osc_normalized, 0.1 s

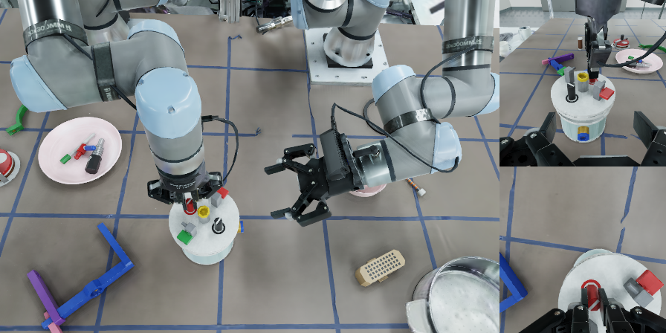R 585 -66 154, 0 0 -100, -17 99 0, 16. L 580 85 192, 9 -89 -44, -99 -10 1, 88. Camera 876 14 801, -50 5 -86, 1 100 5

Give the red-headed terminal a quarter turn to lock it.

[-0.001, -0.003, 0.004, 0.000, 0.000, 0.008, 1.00, 0.000, 0.000, 0.000, 0.000, 0.000, 0.000, -1.00]
